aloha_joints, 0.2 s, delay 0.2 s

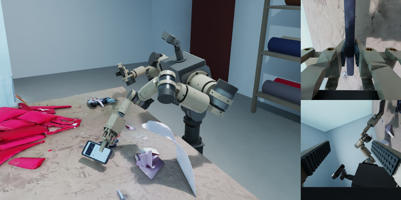R joints 129 -28 51 105 -3 45 -5, 415 -301 286, 30 92 23, -23 31 -92, 72. L joints -47 89 47 -90 -80 66 -32, 675 331 80, 58 39 -71, -59 -40 -70, 13. Base. Head -8 58. Camera 879 1622 808, -31 -89 -34, -94 33 0
[-0.820, 1.550, 0.819, -1.574, -1.396, 1.157, -0.564, 0.17, 2.258, -0.497, 0.882, 1.830, -0.052, 0.777, -0.090, 0.96, 0.000, 0.000, 0.000, -0.137, 1.011]

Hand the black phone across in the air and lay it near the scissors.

[-0.775, 1.566, 0.853, -1.575, -1.342, 1.142, -0.623, 0.00, 2.258, -0.497, 0.882, 1.830, -0.052, 0.777, -0.090, 0.95, 0.000, 0.000, -0.001, -0.136, 1.013]
